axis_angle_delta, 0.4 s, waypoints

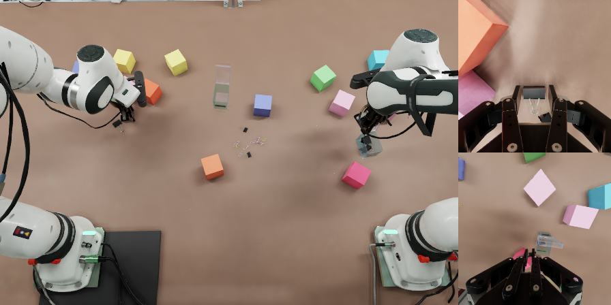R 321 -411 130, -21 -1 -98, 31 -95 -6, 13. L 442 390 14, 0 1 -100, -98 -19 0, 41. Camera -95 17 1036, 35 1 -94, 0 -100 -1

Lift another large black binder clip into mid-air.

right position: -1.6 -4.6 -0.2; rotation: -0.33 -0.30 -0.89 8.4; gripper: 0.0
left position: 0.0 0.1 0.4; rotation: 0.02 0.06 1.00 0.4; gripper: 0.0
